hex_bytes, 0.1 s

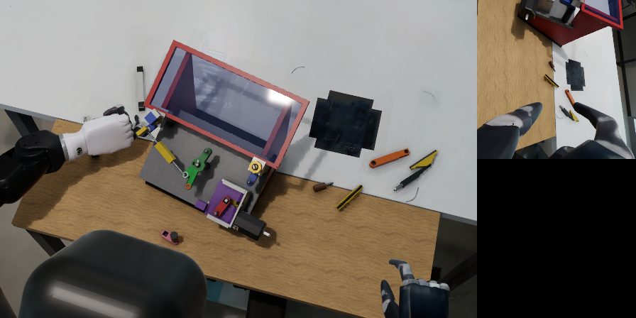R 247 1083 284, -27 60 75, 23 -72 65, 33, tips 2 88 169, 1 141 182, -12 97 120, -32 101 120, -51 103 119. L -239 1258 671, 14 46 88, 99 -6 -13, 29, tips -13 109 156, -14 161 161, 5 116 106, 20 117 104, 41 119 105. Camera 1315, 0 91 41, 100 0 0

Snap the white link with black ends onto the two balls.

80B8118038027F77F291880080080080080080080080080080080080080080080080C81B8988BE7DB7F39BB800800800800800800800800800800800800800800800
